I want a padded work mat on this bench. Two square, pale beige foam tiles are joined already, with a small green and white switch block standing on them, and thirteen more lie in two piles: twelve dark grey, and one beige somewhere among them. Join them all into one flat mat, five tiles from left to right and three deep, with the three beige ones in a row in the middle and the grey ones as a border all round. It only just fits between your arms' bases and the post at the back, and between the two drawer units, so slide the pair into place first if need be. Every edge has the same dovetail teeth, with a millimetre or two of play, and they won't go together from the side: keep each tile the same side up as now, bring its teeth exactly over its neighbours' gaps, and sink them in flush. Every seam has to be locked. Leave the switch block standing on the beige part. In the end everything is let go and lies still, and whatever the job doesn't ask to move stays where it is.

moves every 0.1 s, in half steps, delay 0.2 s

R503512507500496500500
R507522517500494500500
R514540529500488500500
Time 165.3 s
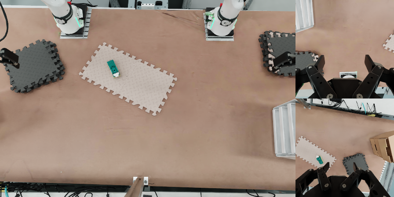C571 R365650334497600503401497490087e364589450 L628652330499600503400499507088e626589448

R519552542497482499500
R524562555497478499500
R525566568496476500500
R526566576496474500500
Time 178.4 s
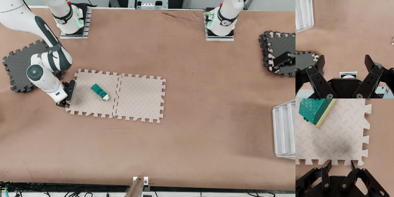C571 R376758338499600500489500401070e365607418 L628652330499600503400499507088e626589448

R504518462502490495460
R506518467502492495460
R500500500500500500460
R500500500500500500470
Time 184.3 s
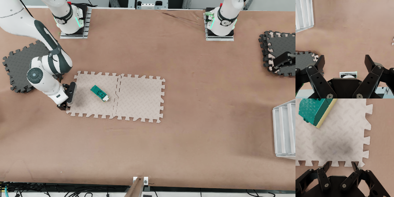C571 R377762337501600500491500400087e364609416 L628652330499600503400499507088e626589448

R499494503
R499494503
R498494501
R498494501500502500460
R499494503500502500460
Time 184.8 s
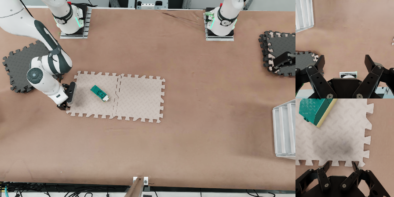C571 R377762337501600500492500400087e364609416 L628652330499600503400499507088e626589448

R500496494500500500460
R501498487500498500460
R501500480500496500460
R502500473500496500460
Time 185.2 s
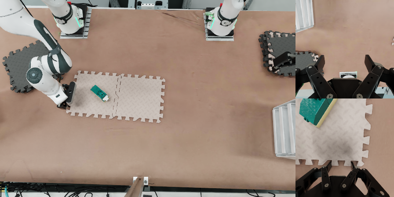C571 R377761337501600500492500400073e364609416 L628652330499600503400499507088e626589448

R503504469500494500490
R504506466
R503512464500496500490
R504516462500496500490
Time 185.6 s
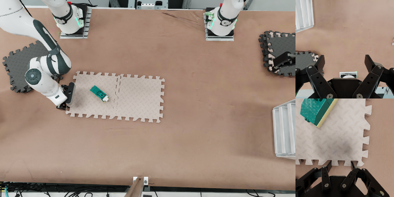C571 R377759335501600500494500400073e364609416 L628652330499600503400499507088e626589448

R504518462499496498490
R505520464499496498490
R505520468
R509518473
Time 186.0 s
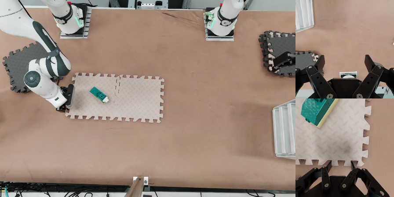C571 R377759331501600500496500400073e364610415 L628652330499600503400499507088e626589448

R512518476499498498490
R515516479
R519516482
R516516485
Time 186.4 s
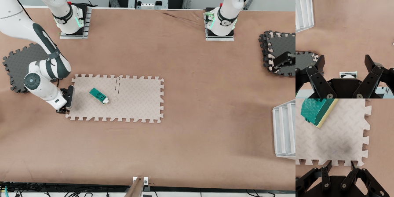C571 R377759329501600500498500400073e364611414 L628652330499600503400499507088e626589448

R514516486
R510516487
R508518488
R508518488
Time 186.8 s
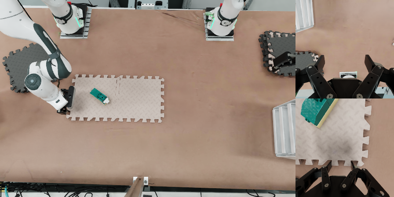C571 R378759329501600500499500400073e364612414 L628652330499600503400499507088e626589448

R508516488
R508516488
R507512491
R502508495
hold
R496500500
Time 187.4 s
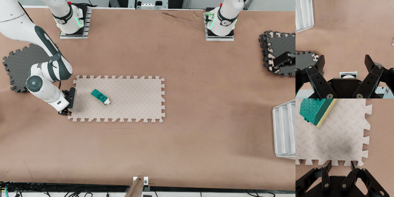C571 R380761327501600500499500400073e364613412 L628652330499600503400499507088e626589448

R496500501
R494500502
R494500502
R494500502
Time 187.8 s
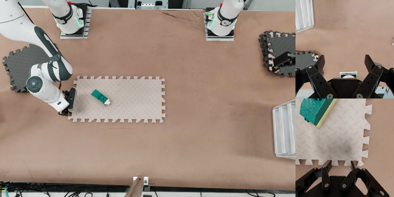C571 R380761327502600500498500400073e364614412 L628652330499600503400499507088e626589448

R496500501
R497498503
hold
hold
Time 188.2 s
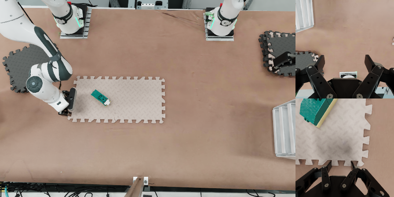C571 R380761327502600500498500400073e364614412 L628652330499600503400499507088e626589448

R494498502
R493498503
R493498503
R493498503
R493498503
R493500503
R494500502501498502515
R495500504501498502515
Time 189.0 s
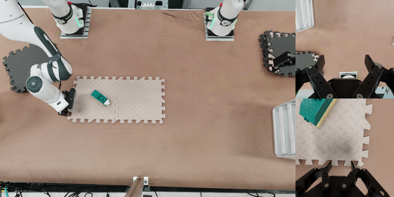C571 R379761327502600500497500400073e363614412 L628652330499600503400499507088e626589448

R497498503500498500515
R499498503500500500509
R501498504
R503496503
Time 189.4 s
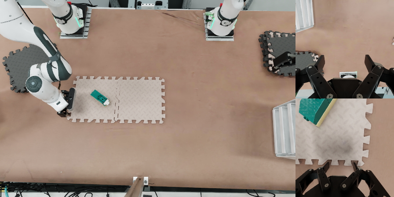C571 R378761327501600500498500400088e363614412 L628652330499600503400499507088e626589448

R504496500
R504496500
R504496500
R504496500
R504496500
R503488501
R501480502
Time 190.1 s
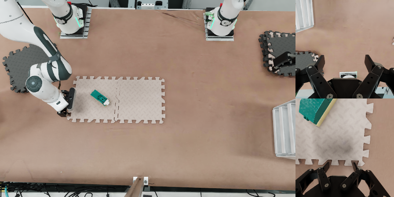C571 R378761327501600500498500400087e363614412 L628652330499600503400499507088e626589448

R499460503
R498444505
R497428508504500499460
R498420512504500499460
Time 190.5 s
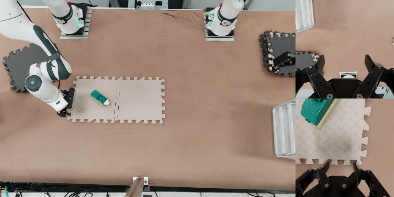C571 R379759326501600499498499400087e363612413 L628652330499600503400499507088e626589448

R486422525503506497460
R474426538503510497472
R455446554504516494486
R440464565504518494500
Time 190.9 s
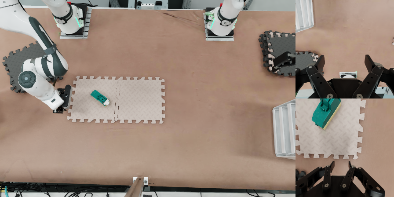C571 R377747326499600499498499400050e363607419 L628652330499600503400499507088e626589448

R433476570504520494500
R429484571502520495500
R430486568500522496500
R431484564498522494500
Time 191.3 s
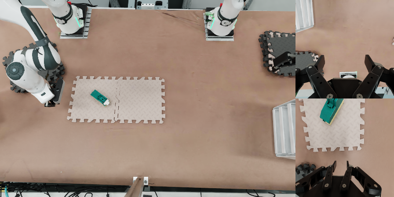C571 R368742334499600500490500400042e361601426 L628652330499600503400499507088e626589448

R430484562498522494500
R429482560498522494500
R428482557498522494500
R427482555498522494500
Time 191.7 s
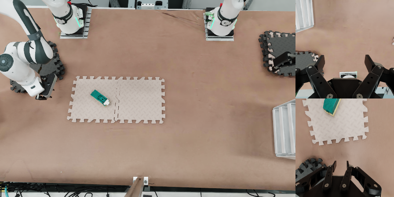C571 R357740343499600501480501402042e359597433 L628652330499600503400499507088e626589448

R427482555497522497500
R427484555497522497500
R428484552497522497500
R428484552496522495500
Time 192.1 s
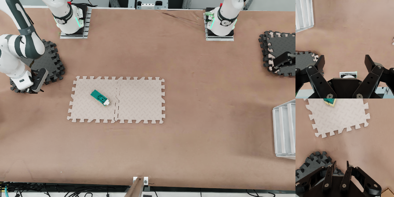C571 R345738352500600502470501405042e358594439 L628652330499600503400499507088e626589448

R427484550496520495500
R425484549496520495500
R425486549497522497500
R424486547497522497500
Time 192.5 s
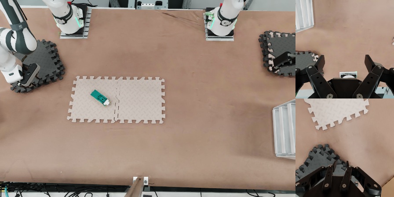C571 R333736360500600502461502408042e356592445 L628652330499600503400499507088e626589448

R424486547497522497500
R424486547497522497500
R425486549497522497500
R425486549497522497500
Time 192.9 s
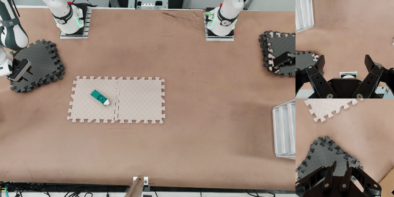C571 R321735368500600502452502412042e355590449 L628652330499600503400499507088e626589448

R427484550496520495500
R428484552496520495500
R429484554497522497500
R430484558497522497500
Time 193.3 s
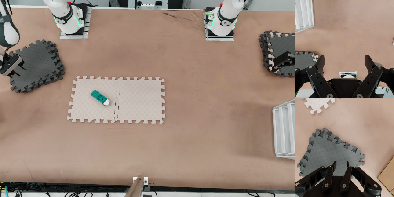C571 R310734375500600501443501418042e353589452 L628652330499600503400499507088e626589448

R433484559497522497500
R434482561497520497500
R435482564497520497500
R436482566497520497500
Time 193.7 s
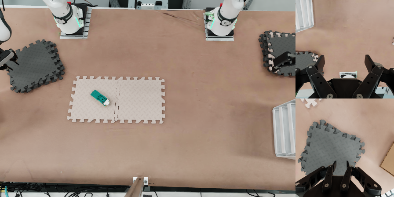C571 R299733384500600501435501424042e352589456 L628652330499600503400499507088e626589448

R439480569499522496500
R443480572499522496500
R445480573499520496500
R446480575497520499500
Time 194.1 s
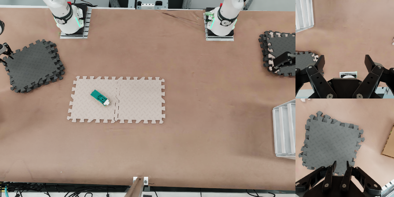C571 R289732394501600500428501431042e351588459 L628652330499600503400499507088e626589448

R463484553497514499500
R466484550497512499500
R471484546500510500500
R468484545500510500500
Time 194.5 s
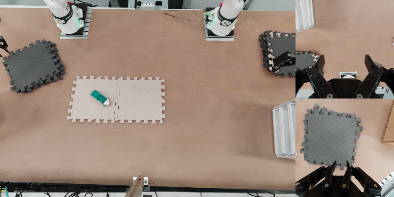C571 R281730404501600499422501438042e351588463 L628652330499600503400499507088e626589448

R472486539500508500500
R473486536500506500500
R476488533500506500500
R479488530
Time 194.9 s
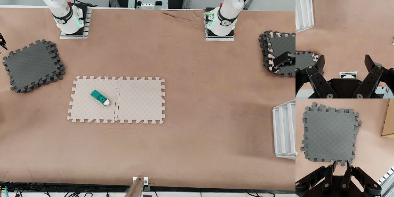C571 R278729409502600499419501442042e351588465 L628652330499600503400499507088e626589448

R481488527500504500500
R482488526
R482486526502504499500
R482486526
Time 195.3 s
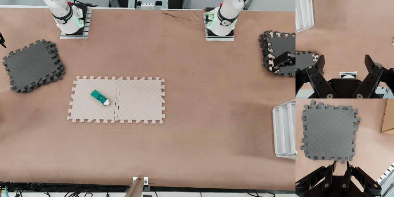C571 R276729412502600498417501444042e351587466 L628652330499600503400499507088e626589448

R484486524
R483488517
R486488514
R487488511
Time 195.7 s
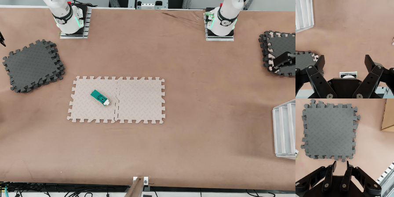C571 R275729414502600498416501446042e351587466 L628652330499600503400499507088e626589448

R488488509
R488488509
R488488509
R490490506
R492494501
